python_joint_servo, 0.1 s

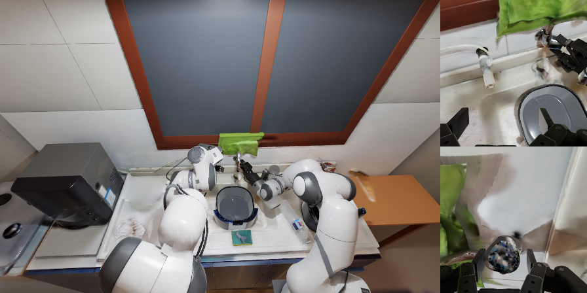R joints -12 41 19 -122 154 110 -96, 712 -122 138, 89 45 4, 5 -1 -100, 56. L joints -135 22 112 -136 -36 154 19, 550 79 302, 47 -15 -87, -30 -95 0, 88. Camera -89 55 1134, 70 -3 -72, -4 -100 0
right.servo_j([-0.211, 0.720, 0.331, -2.121, 2.685, 1.915, -1.671])
right.gripper.move(0.056)
left.servo_j([-2.360, 0.376, 1.954, -2.375, -0.629, 2.685, 0.331])
left.gripper.move(0.088)

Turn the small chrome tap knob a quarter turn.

right.servo_j([-0.247, 0.658, 0.329, -2.242, 2.667, 1.857, -1.675])
right.gripper.move(0.059)
